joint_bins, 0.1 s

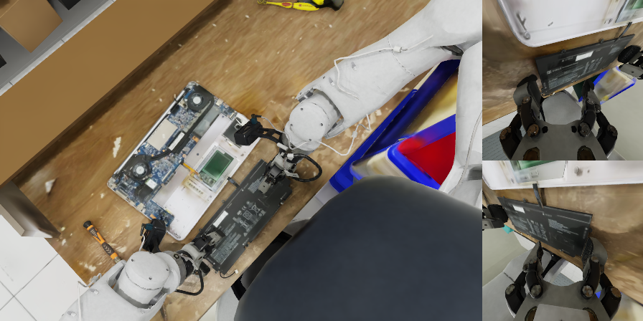R joints 22 -42 -63 -113 51 6 17, 270 -149 30, -4 51 -86, 9 -85 -51, 79. L joints -7 -55 47 -108 -72 14 -11, 254 64 30, -13 -52 -85, 19 -85 49, 79. Camera 206 14 1002, 15 -15 -98, -70 -71 0

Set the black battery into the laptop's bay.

127 127 129 128 129 129 127 169 128 127 127 128 127 129 129 169
